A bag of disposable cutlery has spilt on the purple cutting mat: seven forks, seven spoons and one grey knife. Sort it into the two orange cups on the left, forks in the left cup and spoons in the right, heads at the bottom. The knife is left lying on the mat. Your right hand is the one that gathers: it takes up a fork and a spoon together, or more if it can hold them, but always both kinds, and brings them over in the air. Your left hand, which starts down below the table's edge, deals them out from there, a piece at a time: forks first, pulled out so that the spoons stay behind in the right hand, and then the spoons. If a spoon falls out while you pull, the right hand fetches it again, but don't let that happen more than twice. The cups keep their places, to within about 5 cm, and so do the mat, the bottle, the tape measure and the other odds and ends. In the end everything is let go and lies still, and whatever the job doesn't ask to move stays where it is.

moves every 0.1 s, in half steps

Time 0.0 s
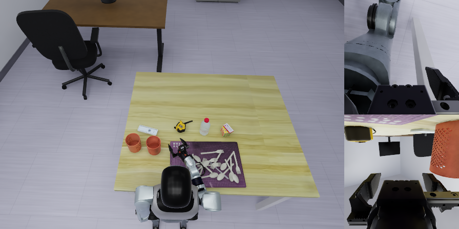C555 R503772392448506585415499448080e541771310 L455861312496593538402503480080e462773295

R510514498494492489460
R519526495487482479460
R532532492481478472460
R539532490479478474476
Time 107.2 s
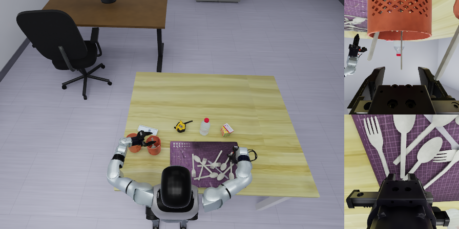C555 R594789369502597522400500510023e581724325 L473758390587531538460501592056e430738327

R501498507506504501500
R498498504
R494498504
R490500502502500505500
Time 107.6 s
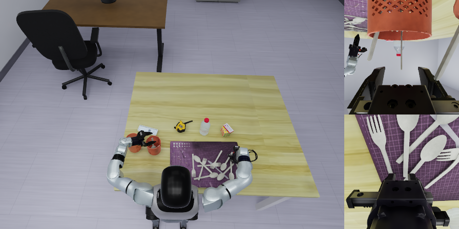C555 R595789369504597523401502511023e582724324 L473758390587531538460501592056e430738327

R492500503502500505500
R492500503
R495500502
hold
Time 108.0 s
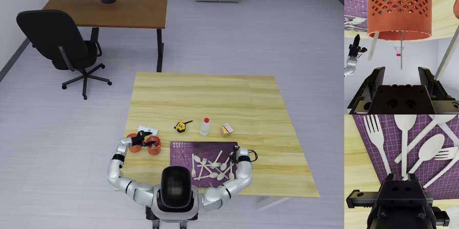C555 R594789369503597524401500511023e582724324 L473758390587531538460501592056e430738327

hold
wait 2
R500510500
R501518498
R500522500
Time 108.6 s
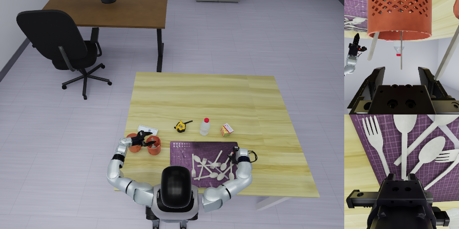C555 R594791369502597524401500511023e582725324 L473758390587531538460501592056e430738327

R499520502
R498518504
R499516502
R499516502
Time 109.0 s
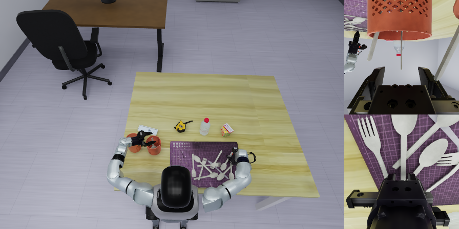C555 R594794369502597524401499511023e581727325 L473758390587531538460501592056e430738327

R502516501e500522500
R502510501e501518498
R504502502
R503500503
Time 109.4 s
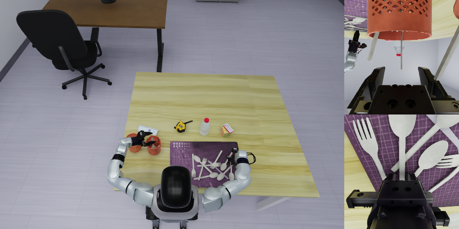C555 R594795369501597525401498511023e581729324 L473758390587531538460501592056e430738327

hold
hold
hold
hold
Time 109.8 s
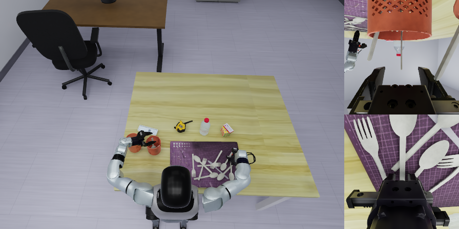C555 R594795369501597525401498511023e581729324 L473758390587531538460501592056e430738327

hold
R500500500500500500476
R500500500500500500476
R497500501500500500489
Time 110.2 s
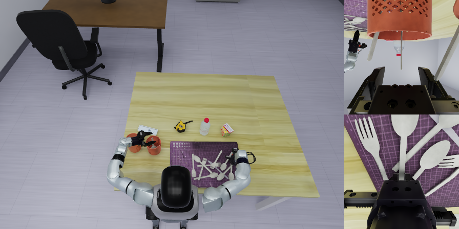C555 R594795369502597525401499511009e581729324 L473758390587531538460501592056e430738327

R497500501500500500491
R497500501499500502491
R497500501499500502491
hold
hold
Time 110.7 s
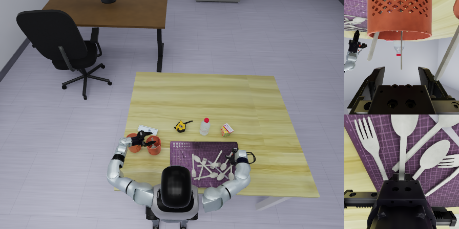C555 R594795369502597524401499512009e581729325 L473758390587531538460501592056e430738327

hold
R500486500
R500470500
R518472493501490498491
R534480486501484498492
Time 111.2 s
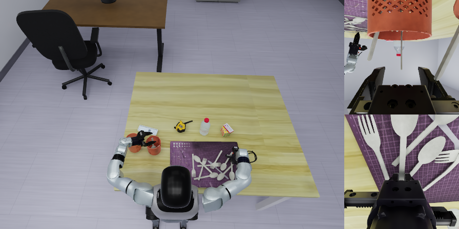C555 R594792369499597525400497508009e582727324 L473758390587531538460501592056e430738327

R536492487499484497492
R535496489499488497492
R537500490500490496492
R530502491500490496492
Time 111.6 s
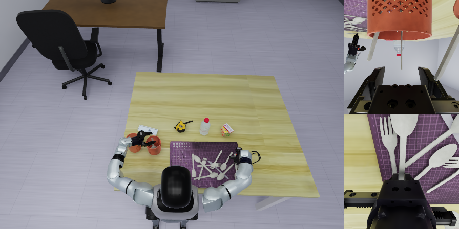C555 R599791368497597525400498499009e582727324 L473758390587531538460501592056e430738327

R528502490500490496492
R524504490497492497492
R518510493
R517516492
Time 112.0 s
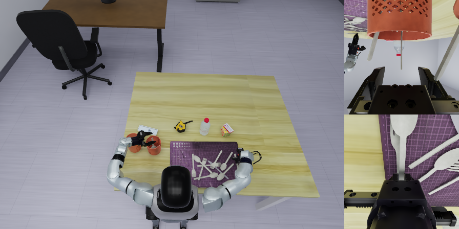C555 R601792368497597525400498494009e581728325 L473758390587531538460501592056e430738327

R512516492
R509512493
R509506493
R509502495
